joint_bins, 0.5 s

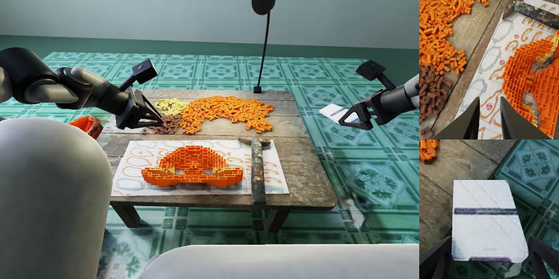R joints 7 72 33 -133 54 69 -34, 495 -317 104, 49 32 -81, 54 -84 0, 74. L joints -25 99 -20 -135 58 19 -43, 455 189 134, 25 -66 -71, -93 -37 1, 20. Torso joints 58. Base. Camera 66 58 459, 70 1 -71, 0 -100 -1

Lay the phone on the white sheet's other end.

107 139 89 108 125 106 117 114 128 128 128 128 128 128 128 61 128 128 128 128
